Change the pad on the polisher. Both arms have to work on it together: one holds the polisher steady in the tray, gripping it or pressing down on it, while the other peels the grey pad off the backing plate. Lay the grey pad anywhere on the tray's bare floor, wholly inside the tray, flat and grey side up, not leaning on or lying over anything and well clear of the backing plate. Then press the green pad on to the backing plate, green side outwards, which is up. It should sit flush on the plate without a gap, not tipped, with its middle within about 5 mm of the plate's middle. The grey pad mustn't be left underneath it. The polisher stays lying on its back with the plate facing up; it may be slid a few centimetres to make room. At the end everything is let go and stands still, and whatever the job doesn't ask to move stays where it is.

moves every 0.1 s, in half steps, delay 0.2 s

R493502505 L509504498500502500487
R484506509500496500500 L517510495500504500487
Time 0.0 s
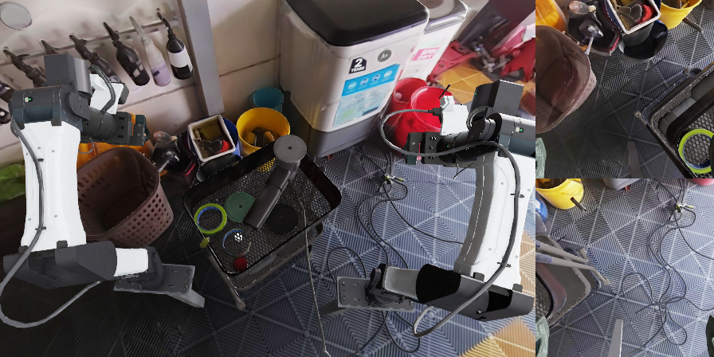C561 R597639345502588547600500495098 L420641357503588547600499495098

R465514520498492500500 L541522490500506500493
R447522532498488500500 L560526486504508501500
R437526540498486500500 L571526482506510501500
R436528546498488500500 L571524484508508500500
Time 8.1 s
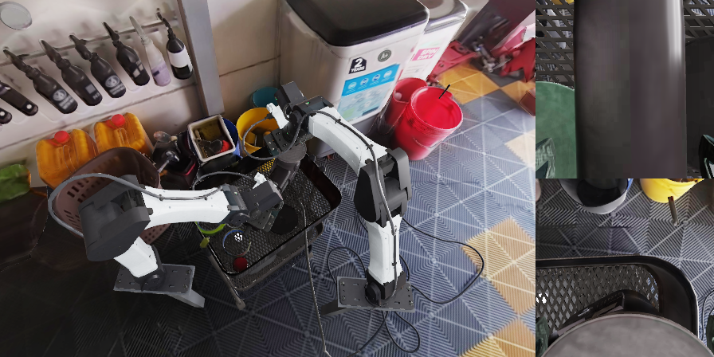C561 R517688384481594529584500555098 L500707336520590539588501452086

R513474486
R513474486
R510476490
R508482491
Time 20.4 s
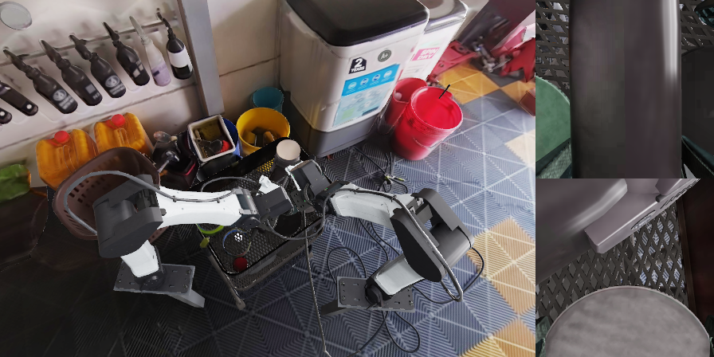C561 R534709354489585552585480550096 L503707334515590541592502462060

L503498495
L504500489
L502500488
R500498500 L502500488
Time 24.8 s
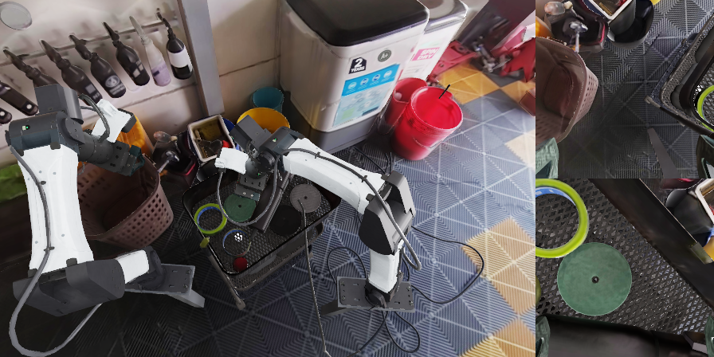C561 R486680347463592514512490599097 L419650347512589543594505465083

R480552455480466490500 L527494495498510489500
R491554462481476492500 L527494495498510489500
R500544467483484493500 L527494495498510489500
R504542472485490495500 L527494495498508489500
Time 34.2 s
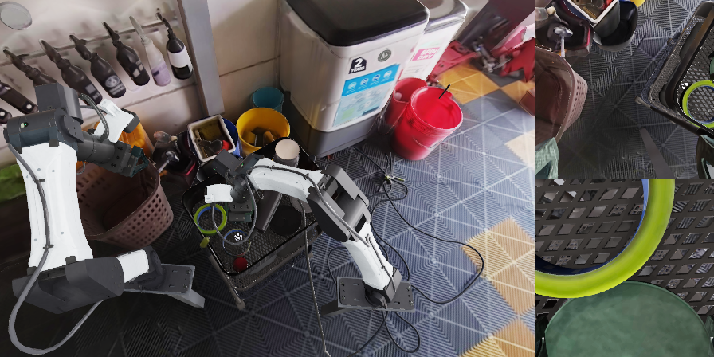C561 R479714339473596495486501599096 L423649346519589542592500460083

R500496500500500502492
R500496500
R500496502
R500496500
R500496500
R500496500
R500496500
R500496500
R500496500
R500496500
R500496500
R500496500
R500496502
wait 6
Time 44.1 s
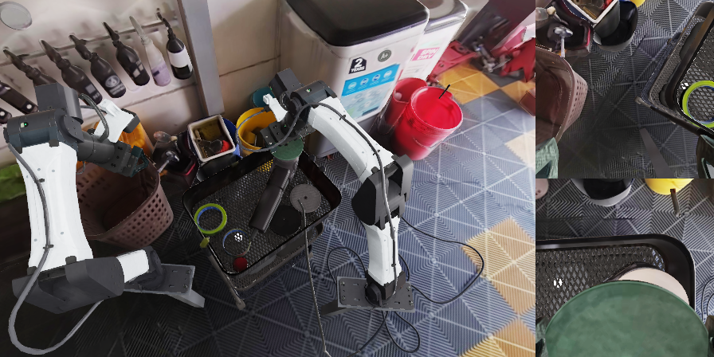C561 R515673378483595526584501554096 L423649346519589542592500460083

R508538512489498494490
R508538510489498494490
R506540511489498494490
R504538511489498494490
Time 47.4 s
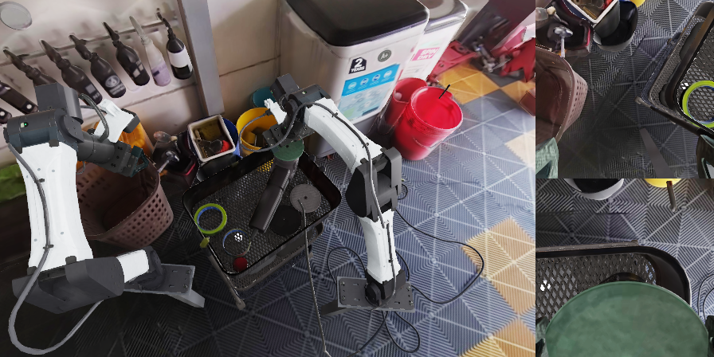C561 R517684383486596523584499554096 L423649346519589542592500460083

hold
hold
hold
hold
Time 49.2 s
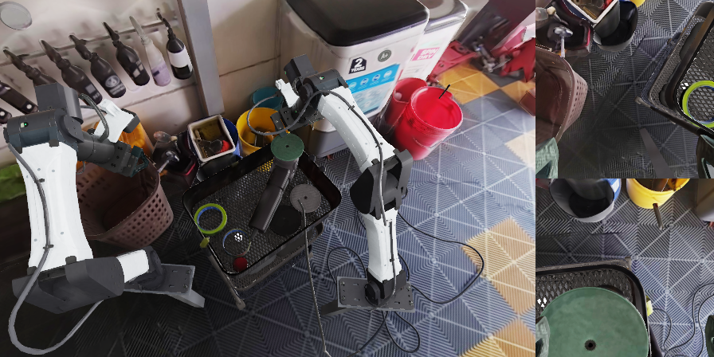C561 R525671391483593532587499549097 L423649346519589542592500460083

R546468503505500507500
R545474507505500507500
R547478509505500507500
R545476511505500507500
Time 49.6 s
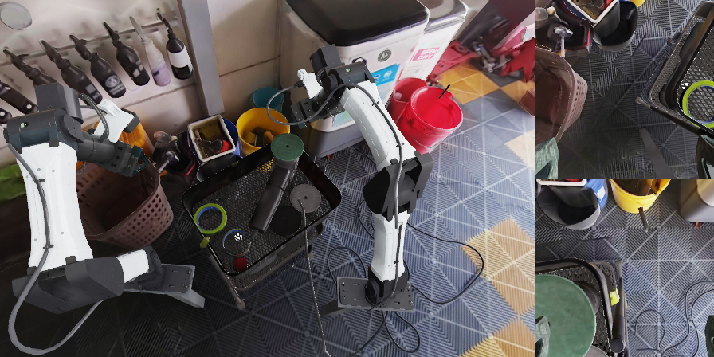C561 R536665393483592536589499545097 L423649346519589542592500460083

R527480507505498505500
R515482505505498505500
R511482504505498505500
R511480504505498505500
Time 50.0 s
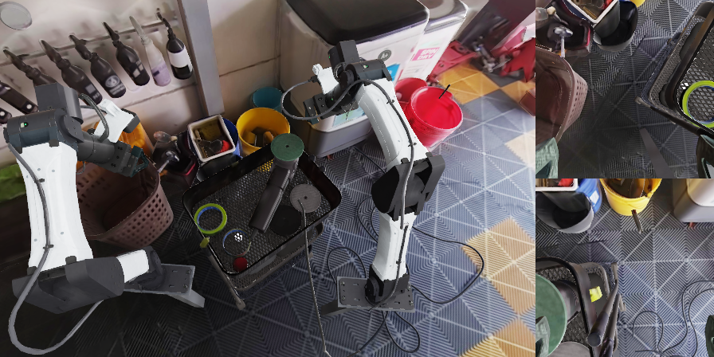C561 R545663395483591538591500542097 L423649346519589542592500460083

R512480502505498505500
R513480505505498505500
R511480504505498505500
R507482504505498505500
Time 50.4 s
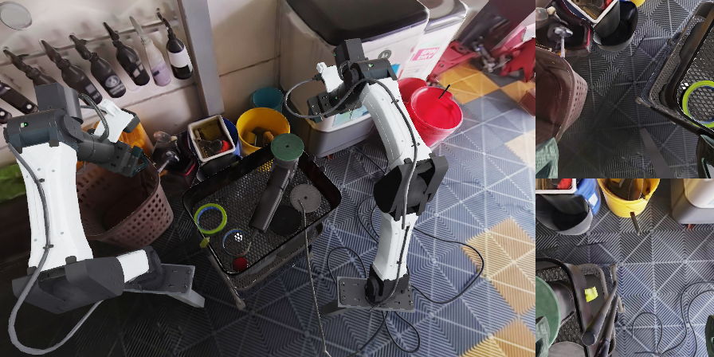C561 R547661396482590539591500542097 L423649346519589542592500460083

R505480503505496505500
R505480503505498505500
R502480502505496505500
R498480502505496505500
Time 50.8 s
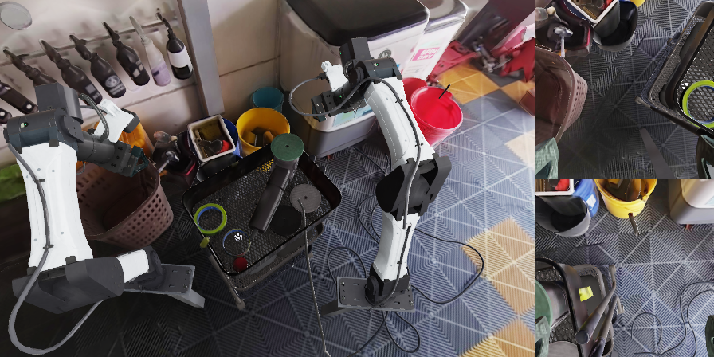C561 R549661396482590540591501541097 L423649346519589542592500460083

R494480501505496503500
R492480500505496503500
R494480501505498503500
R494480501505498503500
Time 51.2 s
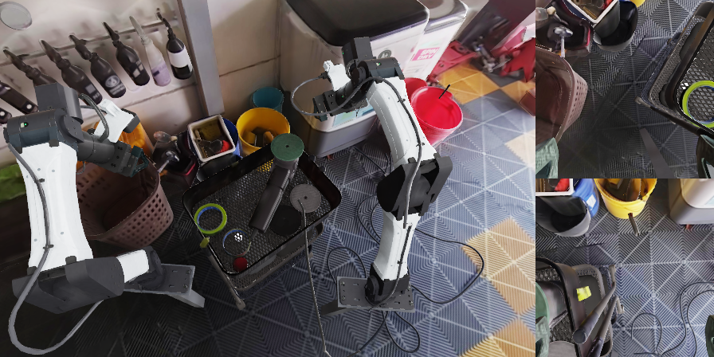C561 R550661397481590540591501541097 L423649346519589542592500460083

R494480501505498503500
R494480501505498503500
R494480501505498503500
R494482501505498503500
R496488501
R498494502
hold
R498502502
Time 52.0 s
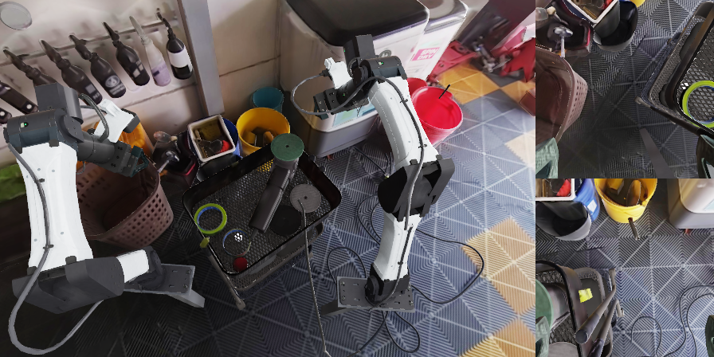C561 R550658396480589542591501541097 L423649346519589542592500460083

R496504501
R496504501
R498504502
R498504502
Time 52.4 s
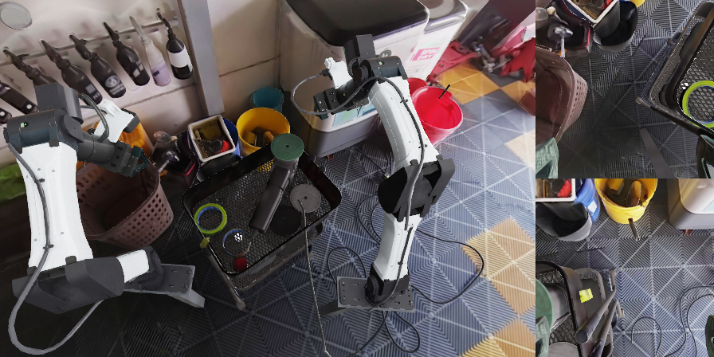C561 R550658396480589542591501541097 L423649346519589542592500460083

R498504502
R498504502
R498504502
R498504502
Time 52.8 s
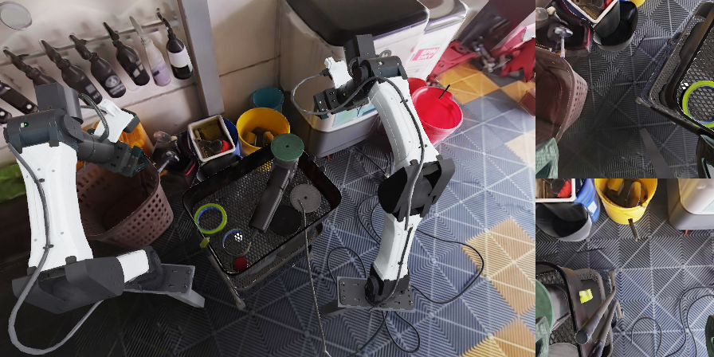C561 R550658397480588542591501541097 L423649346519589542592500460083

R498504502
R500504502
hold
R498504502
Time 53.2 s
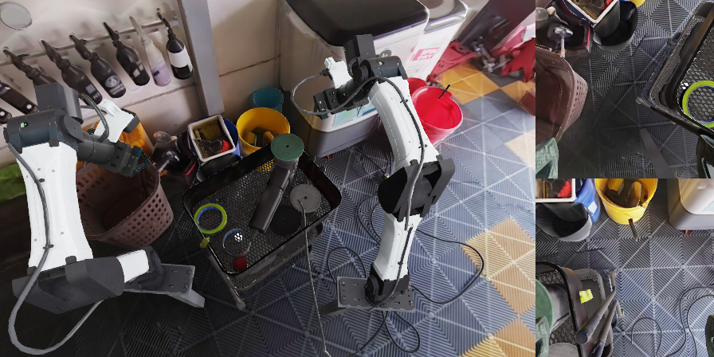C561 R550658397480588542591501541097 L423649346519589542592500460083

R498504502
R498504502
R500504502
R500504502
hold
R498504502
R498504502
R498504502
R500504502
done
